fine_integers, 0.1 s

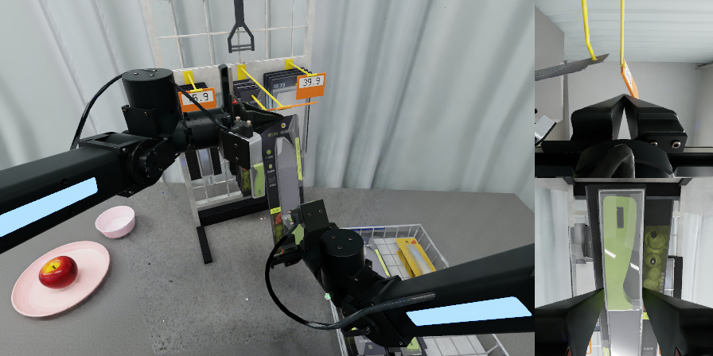R 341 -73 274, 93 28 -23, -29 96 -1, 41. L 358 -32 517, 31 -95 -2, 2 -1 100, 0. Camera -57 3 709, 80 -4 -60, -6 -100 -1
34115,-7328,27397,-2720,17878,1996,4076,35842,-3192,51654,15724,2621,2291,0

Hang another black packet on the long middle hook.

35077,-6897,27163,-2791,17857,2087,0,35857,-3182,51651,15724,2624,2297,0
